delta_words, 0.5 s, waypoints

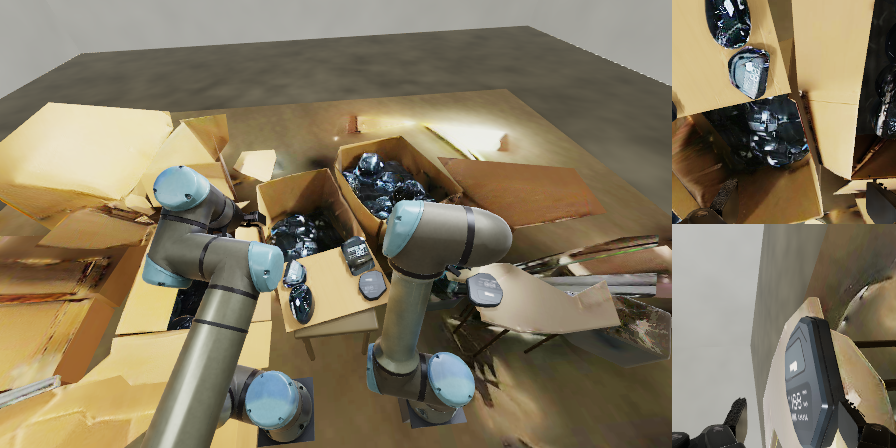R 428 821 497, 75 25 -62, -20 97 16, 66. L -274 543 476, -4 87 48, -100 0 -8, 87. Camera 1306, -2 75 66, 100 3 0

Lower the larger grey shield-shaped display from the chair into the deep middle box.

R right 14 down 37 near 12 tipaway 0 close 1
